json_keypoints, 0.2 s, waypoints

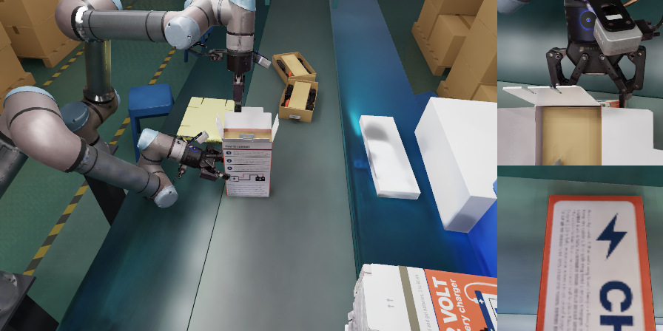R 607 210 111, 90 8 -42, -9 100 0, 69. L 640 249 362, 0 -26 -97, -11 96 -26, 55. Camera 789 -594 961, -10 70 -71, 99 14 0
{"right": {"points": [498.5, 201.1, 161.7, 610.6, 166.0, 110.8, 603.0, 254.8, 110.8]}, "left": {"points": [640.7, 279.6, 478.2, 636.1, 284.3, 352.7, 644.6, 212.8, 371.9]}}

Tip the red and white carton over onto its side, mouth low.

{"right": {"points": [498.5, 201.2, 161.9, 608.9, 186.2, 111.1, 604.7, 234.8, 111.1]}, "left": {"points": [645.0, 309.7, 472.9, 646.0, 306.5, 347.2, 654.2, 235.8, 371.5]}}
